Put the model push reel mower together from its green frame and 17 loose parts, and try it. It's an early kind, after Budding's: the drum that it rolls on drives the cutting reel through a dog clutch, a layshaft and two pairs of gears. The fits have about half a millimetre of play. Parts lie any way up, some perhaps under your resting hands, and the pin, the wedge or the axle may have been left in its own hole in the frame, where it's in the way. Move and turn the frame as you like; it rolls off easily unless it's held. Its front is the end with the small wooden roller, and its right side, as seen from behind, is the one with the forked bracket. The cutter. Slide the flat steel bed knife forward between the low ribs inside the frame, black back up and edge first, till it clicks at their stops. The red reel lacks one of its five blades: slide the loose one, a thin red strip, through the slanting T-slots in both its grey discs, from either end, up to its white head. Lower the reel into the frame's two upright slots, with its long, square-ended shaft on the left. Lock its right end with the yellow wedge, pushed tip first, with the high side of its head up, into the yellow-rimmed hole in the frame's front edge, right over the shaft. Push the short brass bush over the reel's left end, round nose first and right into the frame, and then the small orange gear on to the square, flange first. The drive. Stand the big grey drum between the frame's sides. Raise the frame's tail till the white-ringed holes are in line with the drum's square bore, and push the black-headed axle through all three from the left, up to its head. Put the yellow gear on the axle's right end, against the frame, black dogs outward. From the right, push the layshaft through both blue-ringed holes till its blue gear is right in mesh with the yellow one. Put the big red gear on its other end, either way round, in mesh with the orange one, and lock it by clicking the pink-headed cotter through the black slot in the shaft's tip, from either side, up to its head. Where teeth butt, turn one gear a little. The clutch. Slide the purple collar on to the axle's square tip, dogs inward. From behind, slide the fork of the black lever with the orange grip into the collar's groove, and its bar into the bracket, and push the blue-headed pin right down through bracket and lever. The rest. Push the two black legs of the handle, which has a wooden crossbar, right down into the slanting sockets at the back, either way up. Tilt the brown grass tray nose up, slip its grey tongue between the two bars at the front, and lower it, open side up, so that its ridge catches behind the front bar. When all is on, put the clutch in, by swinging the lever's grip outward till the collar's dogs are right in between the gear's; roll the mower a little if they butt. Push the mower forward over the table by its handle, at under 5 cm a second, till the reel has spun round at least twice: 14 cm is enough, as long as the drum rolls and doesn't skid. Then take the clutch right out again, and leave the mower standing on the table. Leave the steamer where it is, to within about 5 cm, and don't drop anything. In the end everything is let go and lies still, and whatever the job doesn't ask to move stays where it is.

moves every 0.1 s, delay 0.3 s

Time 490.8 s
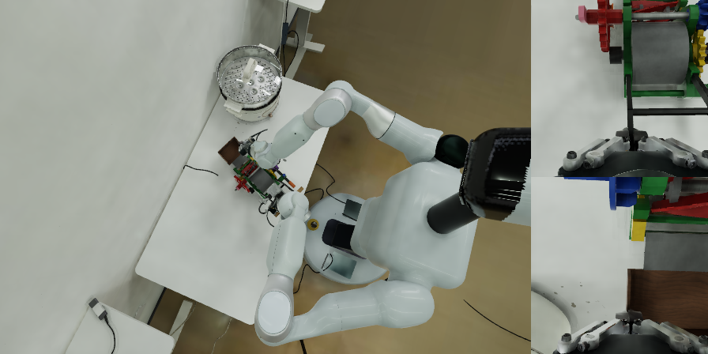C577 R466816366455577545430501429002e552687353 L507802291480596518571502570006e504688201

R504503495e505511511
R504503495e507513513
R507505495
R506504496
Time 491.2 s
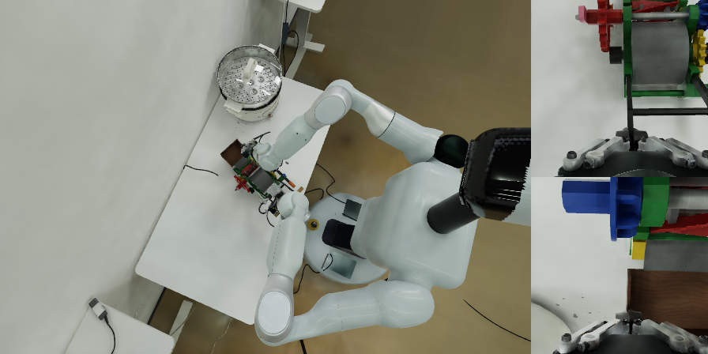C577 R468817364454576546430501428002e554689355 L507802291480596518571502570006e504688201

R502502497
Re502505504
Re502505504
hold
